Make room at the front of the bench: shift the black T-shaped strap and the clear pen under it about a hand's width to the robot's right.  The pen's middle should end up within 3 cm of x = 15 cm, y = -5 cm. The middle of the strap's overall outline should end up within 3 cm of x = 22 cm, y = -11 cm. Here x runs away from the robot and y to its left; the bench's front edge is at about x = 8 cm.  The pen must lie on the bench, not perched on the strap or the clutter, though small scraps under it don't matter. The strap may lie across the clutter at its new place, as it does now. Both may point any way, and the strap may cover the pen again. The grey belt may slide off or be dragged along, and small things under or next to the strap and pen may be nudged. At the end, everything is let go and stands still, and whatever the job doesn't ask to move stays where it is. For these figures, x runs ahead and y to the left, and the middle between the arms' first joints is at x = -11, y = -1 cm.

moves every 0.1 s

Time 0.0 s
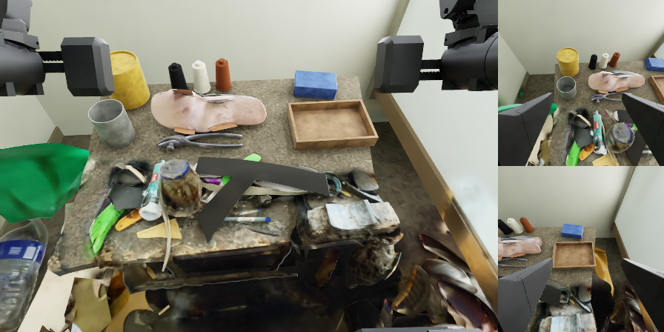C554 R562564343498564577600502501087 L441565338498566575600503500087

R496504501498498499500
R483516504493491495500
R466531505487482490500
R450545503482473485500
R438555496479465481500
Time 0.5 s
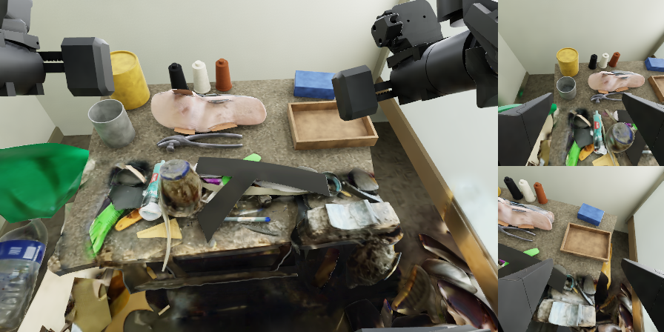C554 R545578344489579560595490531087 L441565338498566575600503500087

R431561487477458479500
R430564476477454478500
R433562465477453478500
R441559458478454478500
R452551456481457481500
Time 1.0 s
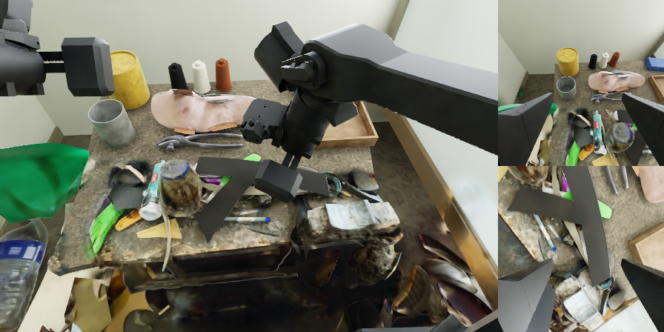C554 R511610326493599515538489592087 L441565338498566575600503500087

R463543458484462484500
R475531466488471488500
R486518478492483493500
R495507492497494497500
R499501499
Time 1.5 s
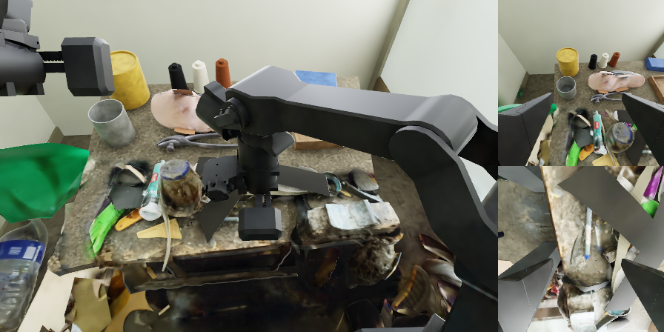C554 R503622312505600499503501600087 L441565338498566575600503500087

hold
hold
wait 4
R500505501500500500460
R501510502500500500460
R502512502500500500460
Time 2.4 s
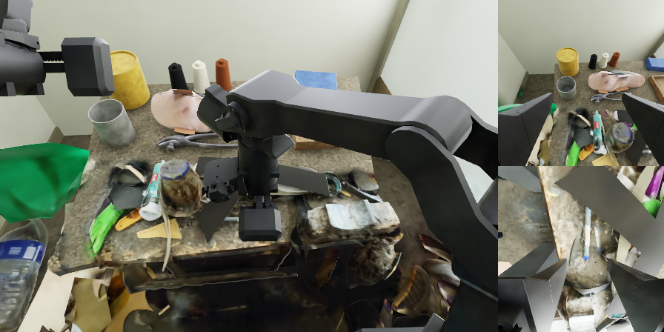C554 R503624313505600499503501600040 L441565338498566575600503500087

R502512502500500500475
R502512502
R501509502
R501509500
R500508500
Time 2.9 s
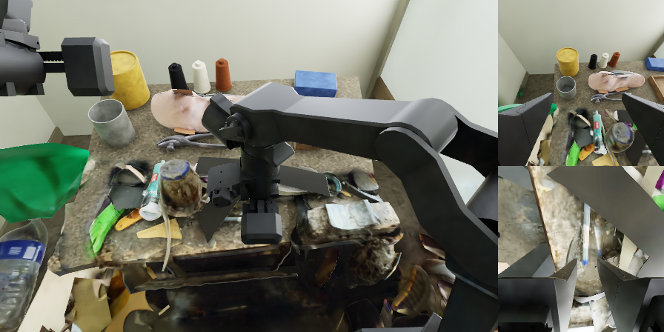C554 R504629314505600499503501600025 L441565338498566575600503500087

R500508500
R500507500
R500507500
R500506500
R500504500
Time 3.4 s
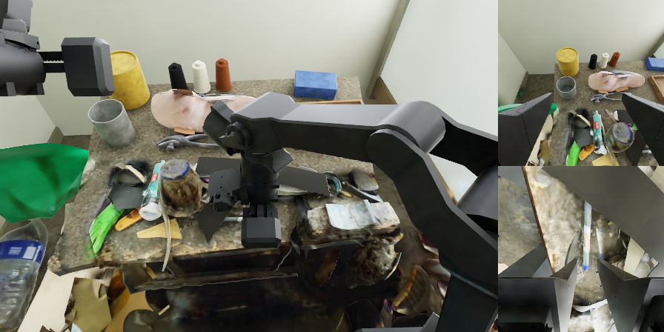C554 R504632314505600499503501600025 L441565338498566575600503500087

R500504500
R500504500
R500504500
R501505500
R501505500
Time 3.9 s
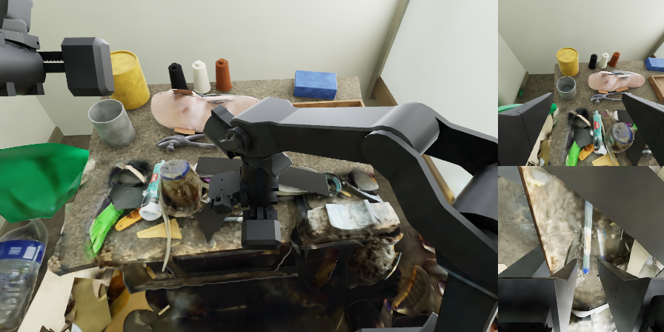C554 R504634314505600499503501600025 L441565338498566575600503500087

R500504500
R500504500
R500504500
R500503500
R501502499500500500475
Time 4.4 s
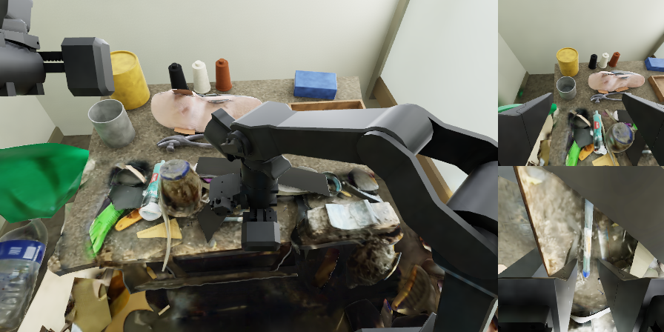C554 R504636314505600499503501600018 L441565338498566575600503500087

R501501499500500500475
R501500500500500500489
R500500500499500500495
R500500500500500500495
R500500500500500500495
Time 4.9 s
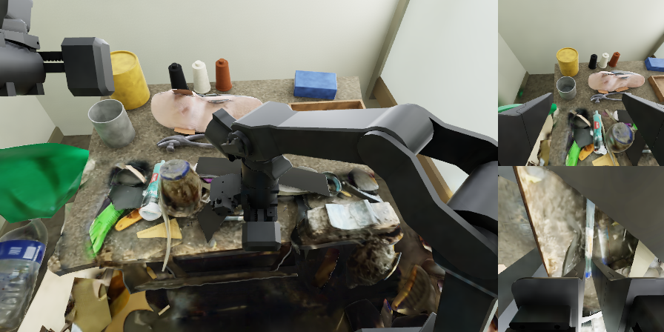C554 R504636314505600499503501600005 L441565338498566575600503500087

R502498500
R502495501
R501496500
hold
hold
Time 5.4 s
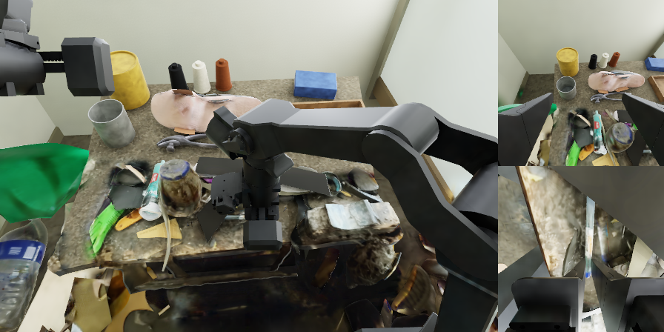C554 R504635314505600499503501600005 L441565338498566575600503500087

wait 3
R505499500
R509498500
R511499499
R508499500
R507499501
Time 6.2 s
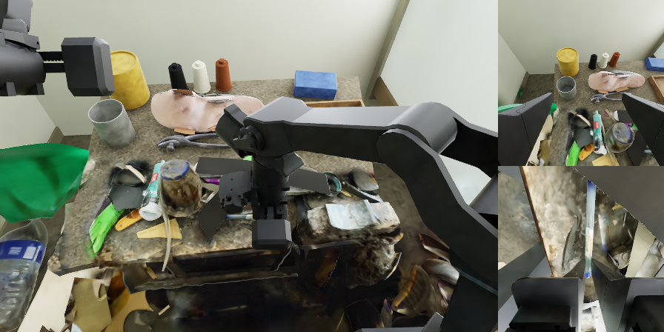C554 R508634314505600499503501600005 L441565338498566575600503500087

R508501500
R508501500500499500495
R507500499
R507500500
R507501500
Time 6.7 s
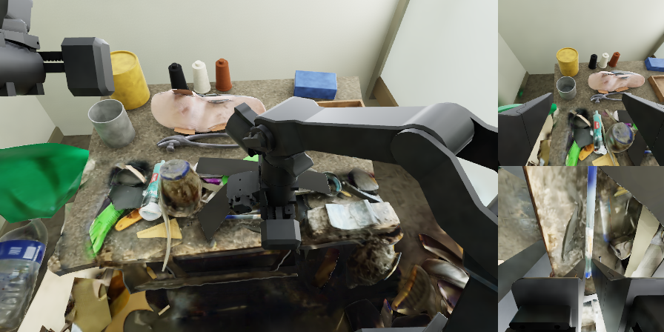C554 R511634314505600499502501600005 L441565338498566575600503500087

R506501500
R505500500
R505500500
R505502500
R505502500
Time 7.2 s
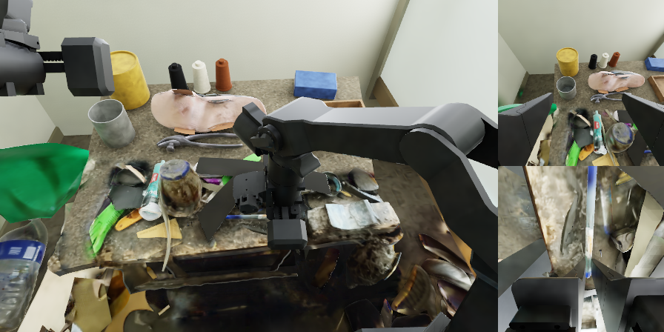C554 R514634314505600499502501600005 L441565338498566575600503500087

R505501499
R505501500
R505501500
R504501500
R503503500
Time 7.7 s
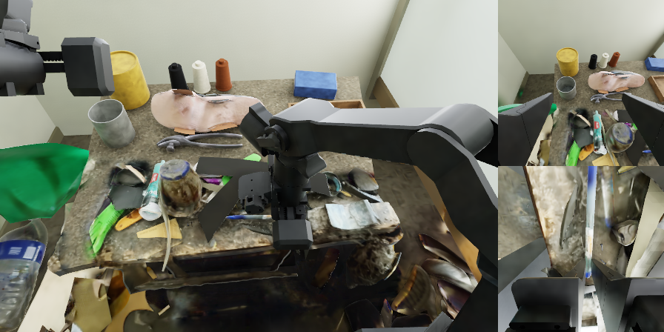C554 R516635314505600499502501600005 L441565338498566575600503500087

R503504500500499500495
R502503500
R501501499
hold
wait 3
R500501500500500500514
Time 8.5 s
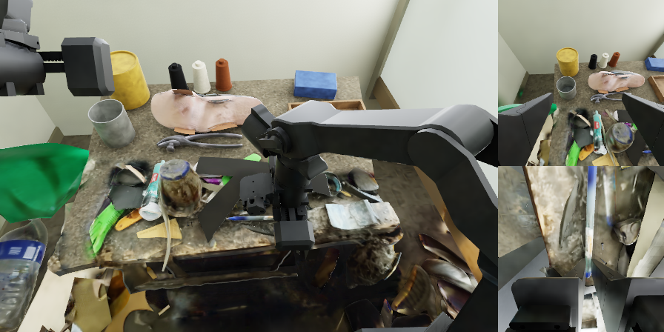C554 R516636314504600499501501600006 L441565338498566575600503500087

R500501500500500500512
R500500500500500500511
hold
hold
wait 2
R501494500500500500508
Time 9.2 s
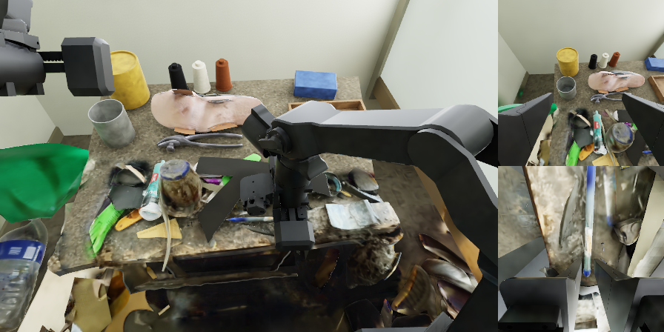C554 R516635314504600499501501600018 L441565338498566575600503500087

R500488500500500500508
R499484501
R500489501
R500489501500501500540
R499487504500503500540
